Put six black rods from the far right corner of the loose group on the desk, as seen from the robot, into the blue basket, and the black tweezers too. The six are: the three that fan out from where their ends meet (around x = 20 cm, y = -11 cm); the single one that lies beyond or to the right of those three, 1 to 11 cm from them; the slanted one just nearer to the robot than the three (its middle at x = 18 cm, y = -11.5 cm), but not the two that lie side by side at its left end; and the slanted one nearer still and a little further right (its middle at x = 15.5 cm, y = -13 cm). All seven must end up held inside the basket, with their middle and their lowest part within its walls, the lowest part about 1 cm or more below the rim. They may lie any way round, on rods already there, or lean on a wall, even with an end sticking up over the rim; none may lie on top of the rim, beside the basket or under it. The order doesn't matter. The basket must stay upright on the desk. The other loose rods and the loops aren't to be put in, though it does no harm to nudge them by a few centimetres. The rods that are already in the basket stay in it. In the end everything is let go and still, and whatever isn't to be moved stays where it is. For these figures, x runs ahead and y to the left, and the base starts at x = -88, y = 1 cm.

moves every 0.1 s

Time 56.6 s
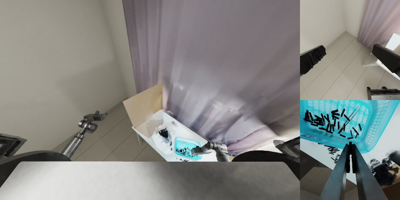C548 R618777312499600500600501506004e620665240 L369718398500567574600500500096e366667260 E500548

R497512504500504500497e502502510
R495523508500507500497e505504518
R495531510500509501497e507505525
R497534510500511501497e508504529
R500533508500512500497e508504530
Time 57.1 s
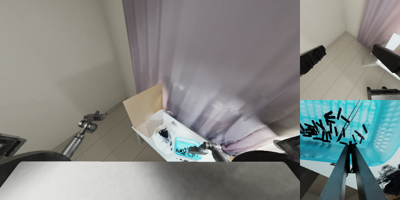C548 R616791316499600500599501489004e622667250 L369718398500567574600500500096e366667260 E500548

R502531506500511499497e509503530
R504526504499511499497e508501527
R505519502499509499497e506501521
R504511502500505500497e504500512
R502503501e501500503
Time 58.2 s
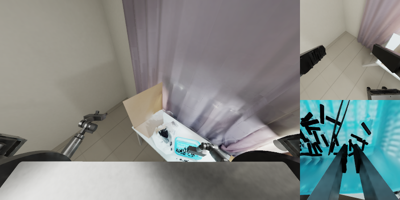C548 R618802318500600500596500474013e625667260 L369718398500567574600500500096e366667260 E500548

R500491500500501500500
R500483500500503500500
R501472493500508500500
R502463486500512500500
R505467474500513500500
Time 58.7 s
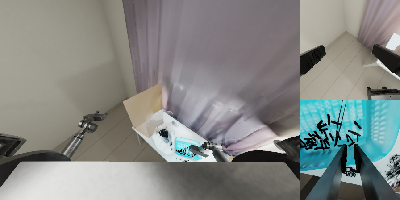C548 R619788314500600500592500461013e625666247 L369718398500567574600500500096e366667260 E500548

R507472466500513500500
R506478468500513500500
R505483475500513500500
R503492486500507500500
R501499496
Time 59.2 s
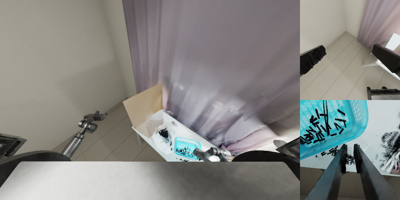C548 R622780302500600500583500444013e624663231 L369718398500567574600500500096e366667260 E500548

hold
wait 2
R499506497500503500500e501501501
R500523490500509500500e506501504
R502539480500516500500e511502506
R505544472499519500500e513502507
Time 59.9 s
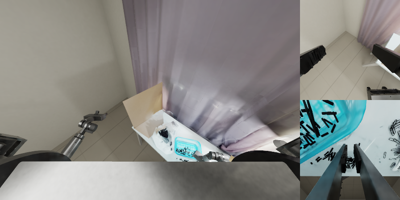C548 R622792296500600501571501430013e626663233 L369718398500567574600500500096e366667260 E500548

R509539471499518500500e512502506
R508523480500512500500e508501504
R504509492500505500500e503500501
R501501498
hold
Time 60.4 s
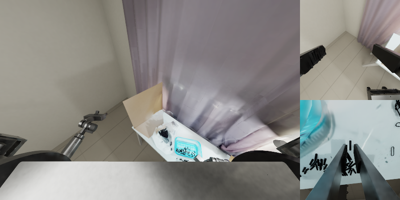C548 R624800289500600500560501420013e629664234 L369718398500567574600500500096e366667260 E500548

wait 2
R499505500
R499510500
R500510501
R500509501
R500506500
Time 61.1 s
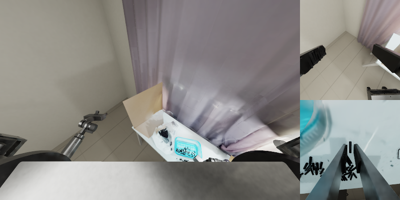C548 R624805289500600500560501420013e629665238 L369718398500567574600500500096e366667260 E500548

R500504500
R500503501
hold
R500501500500499500487
R500500500500499500487
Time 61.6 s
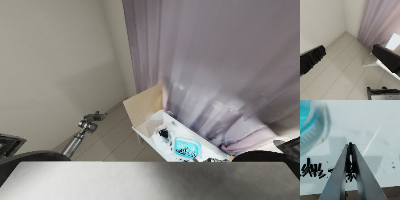C548 R624806289500600500560501420004e629665239 L369718398500567574600500500096e366667260 E500548

hold
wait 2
R500492500
R500484500
R500474502
R501465506
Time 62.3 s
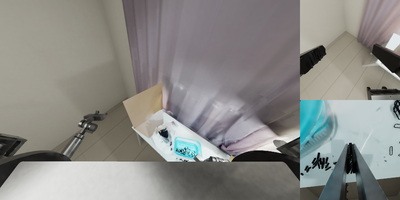C548 R624797290499600500561500421004e629664234 L369718398500567574600500500096e366667260 E500548

R502468518
R502474529
R503476534
R503476534
R503480529
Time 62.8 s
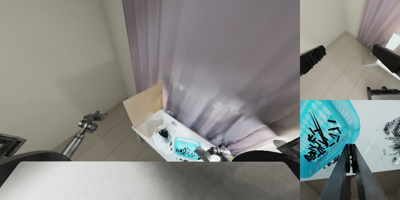C548 R625783303499600500561500421004e630664235 L369718398500567574600500500096e366667260 E500548

R502484523
R501492512
R501498504
hold
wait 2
R500503502e499501504
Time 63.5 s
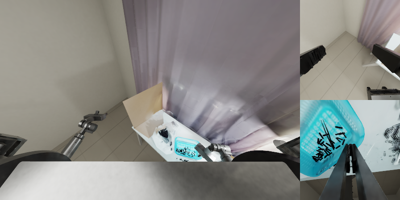C548 R626780309499600500561501421004e630665239 L369718398500567574600500500096e366667260 E500548

R501512508e499503514
R503522516e500505526
R503529521e500506536
R503532524e500505542
R502530524e501503545
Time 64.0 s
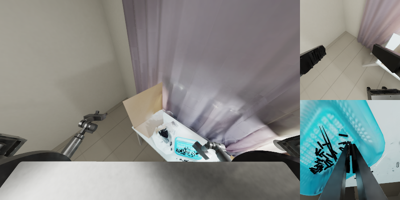C548 R627794318499600500561500420004e629667254 L369718398500567574600500500096e366667260 E500548

R501526522e501501543
R501521519e501499539
R499514514e500498530
R499507509e500498519
R500502504e501499507
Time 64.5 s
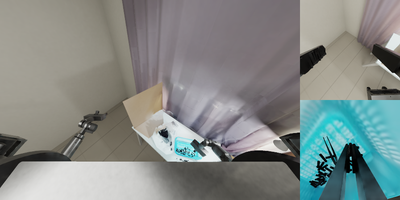C548 R627802326499600500561501420004e630667270 L369718398500567574600500500096e366667260 E500548

hold
hold
hold
hold
R500500500500500500514
R500499500500500500513
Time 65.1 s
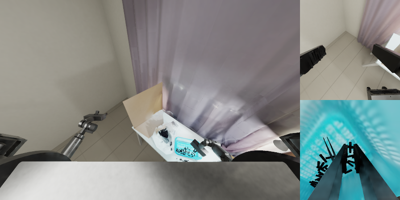C548 R627802326500600500561501421014e630667269 L369718398500567574600500500096e366667260 E500548

R500490500
R500482499
R499467498
R499455498
R498454489
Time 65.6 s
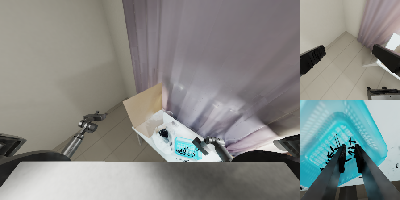C548 R627785325500600500561500420017e630667257 L369718398500567574600500500096e366667260 E500548

R497456482
R497464482
R497472485
R498486492
R499497498
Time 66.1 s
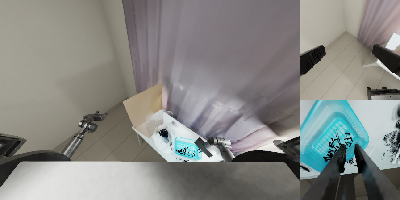C548 R626771319500600500561501421017e631666243 L369718398500567574600500500096e366667260 E500548

hold
hold
hold
hold
hold
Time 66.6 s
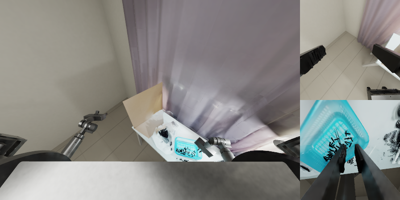C548 R626771319500600500561501421017e631666243 L369718398500567574600500500096e366667260 E500548

hold
hold
hold
hold
hold
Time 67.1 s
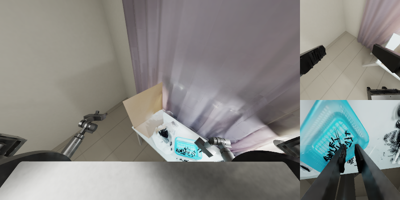C548 R626771319500600500561501421017e631666243 L369718398500567574600500500096e366667260 E500548

hold
hold
hold
hold
hold
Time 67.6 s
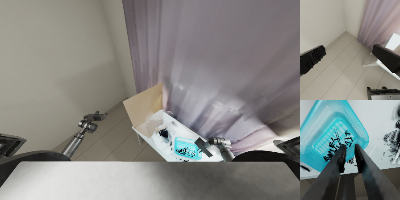C548 R626771319500600500561501421017e631666243 L369718398500567574600500500096e366667260 E500548

done
